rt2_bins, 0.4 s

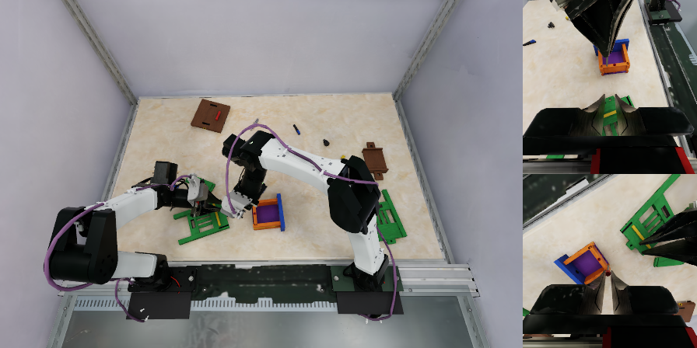R 211 41 105, -36 27 -89, 46 88 9, 10. L 211 134 79, 2 -95 -30, -100 -1 -4, 19. Camera -108 -19 862, 48 3 -88, 0 -100 -3

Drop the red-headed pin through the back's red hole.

0 127 128 122 125 135 131 255 128 128 128 128 128 127 200
